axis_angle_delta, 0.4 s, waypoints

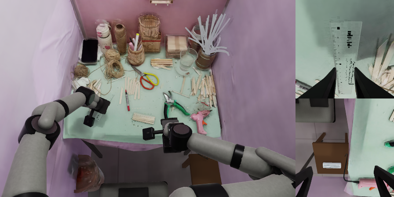R 296 -178 149, -2 1 -100, 100 2 -2, 89. L 505 123 30, 23 -12 -97, 44 90 0, 26. Camera 68 -62 994, 45 -4 -89, -4 -100 2

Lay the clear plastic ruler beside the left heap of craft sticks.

left position: 1.8 -0.2 -0.4; rotation: 0.00 0.07 -1.00 5.6; gripper: 2.0
